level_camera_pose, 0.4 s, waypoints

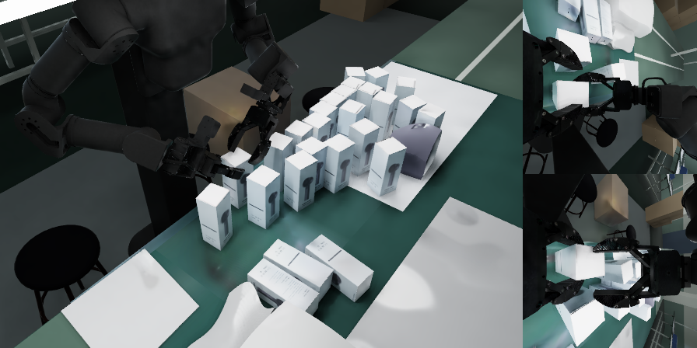R -94 880 1048, 56 62 55, 70 0 -72, 68. L -70 832 1043, -50 71 -50, -71 1 71, 80. Camera 1022, -1 65 76, 100 1 0
R477720512556562555570500428068 L483708511450571450429501571080

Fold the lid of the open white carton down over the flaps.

R477720512556562555570500428065 L482708510450570450430501571080
